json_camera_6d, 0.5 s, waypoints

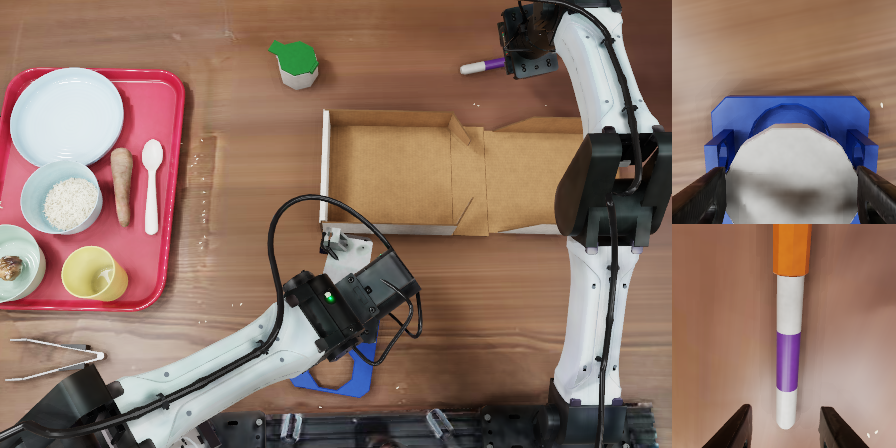R 280 -273 952, -6 -5 100, 21 98 6, 31. L 6 112 820, 5 4 100, 99 15 -5, 60. Camera 905, -1 -29 -96
{"right": {"position": [0.280, -0.273, 0.952], "rotation": [0.975, -0.215, 0.050, 0.212, 0.975, 0.062], "gripper": 0.031}, "left": {"position": [0.006, 0.112, 0.820], "rotation": [0.153, -0.988, 0.028, 0.987, 0.151, -0.054], "gripper": 0.060}}

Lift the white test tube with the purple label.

{"right": {"position": [0.278, -0.273, 0.977], "rotation": [0.975, -0.215, 0.056, 0.212, 0.975, 0.060], "gripper": 0.030}, "left": {"position": [0.006, 0.114, 0.834], "rotation": [0.153, -0.988, 0.027, 0.987, 0.151, -0.053], "gripper": 0.019}}
